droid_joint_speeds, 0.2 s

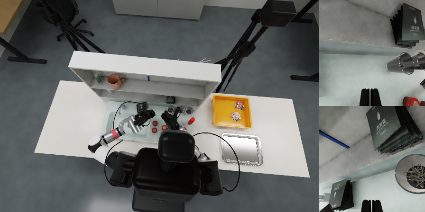R joints -29 -14 35 -117 8 57 -17, 405 12 198, 76 36 -54, -8 -78 -62, 0. L joints -32 61 -33 -121 30 43 24, 406 132 193, 74 -40 -54, -11 -87 48, 0. Camera 66 49 1331, 32 2 -95, 8 -100 1

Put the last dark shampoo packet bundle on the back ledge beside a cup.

[0.42, 0.15, -0.20, -0.33, 0.69, 0.28, 0.89, 1.00, -0.34, -0.85, -0.10, 0.26, -0.26, 0.44, -0.30, 1.00]
